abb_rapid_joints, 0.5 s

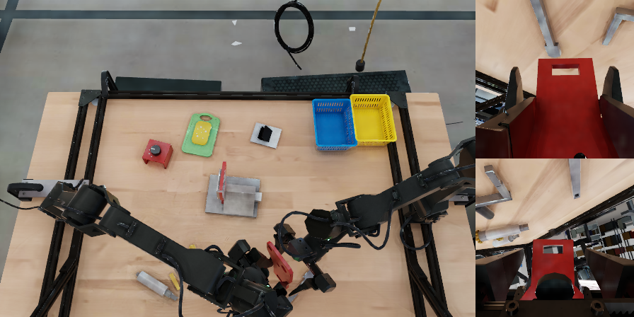R joints 18 91 36 22 -20 3, -179 -92 100, -56 64 -52, -81 -54 21, 80. L joints -26 130 111 -37 -30 125, -177 -79 128, 23 -64 -73, 81 54 -22, 50. Camera -297 2 1028, 41 1 -91, 1 -100 -1
T_ROB_R: MoveAbsJ [17.7,91.1,35.7,22.2,-20.3,2.7], vmax, fine, tool0;
T_ROB_R: g_MoveTo 79.8;
T_ROB_L: MoveAbsJ [-26.5,130.3,111.1,-37.2,-30.0,124.5], vmax, fine, tool0;
T_ROB_L: g_MoveTo 49.6;

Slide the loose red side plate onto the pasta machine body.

T_ROB_R: MoveAbsJ [17.8,91.5,36.0,22.4,-20.2,2.7], vmax, fine, tool0;
T_ROB_R: g_MoveTo 39.8;
T_ROB_L: g_MoveTo 7.8;
